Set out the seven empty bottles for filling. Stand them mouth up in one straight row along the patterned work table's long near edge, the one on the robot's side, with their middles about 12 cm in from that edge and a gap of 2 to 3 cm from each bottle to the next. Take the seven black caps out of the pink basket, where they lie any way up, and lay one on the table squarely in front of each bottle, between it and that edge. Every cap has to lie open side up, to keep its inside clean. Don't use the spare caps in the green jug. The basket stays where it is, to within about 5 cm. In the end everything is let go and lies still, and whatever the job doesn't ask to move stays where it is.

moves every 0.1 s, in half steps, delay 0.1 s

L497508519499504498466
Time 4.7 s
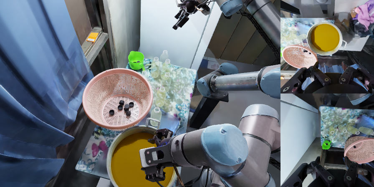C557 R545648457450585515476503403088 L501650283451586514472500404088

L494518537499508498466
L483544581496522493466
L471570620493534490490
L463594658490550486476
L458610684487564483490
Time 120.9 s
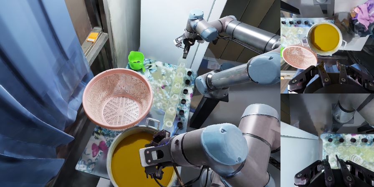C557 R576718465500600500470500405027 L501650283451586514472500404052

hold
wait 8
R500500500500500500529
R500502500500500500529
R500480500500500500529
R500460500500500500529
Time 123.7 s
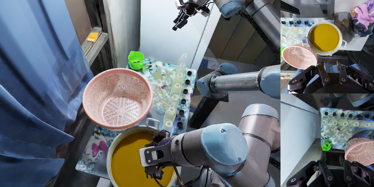C557 R545650457451586515477504403056 L501650283451586514472500404052

R496488499
R498494501
hold
hold
hold
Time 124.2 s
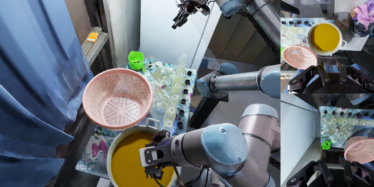C557 R545649457450585515476503403056 L501650283451586514472500404052

hold
hold
hold
hold
hold
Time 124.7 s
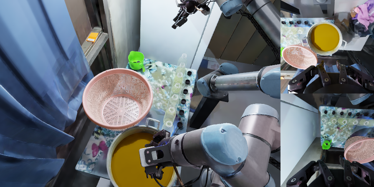C557 R545648457450585515476503403056 L501650283451586514472500404052

hold
hold
hold
hold
hold
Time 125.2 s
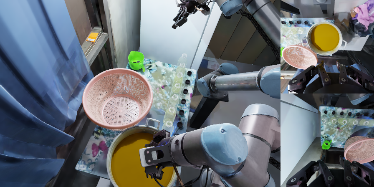C557 R545648457450585515476503403056 L501650283451586514472500404052

done
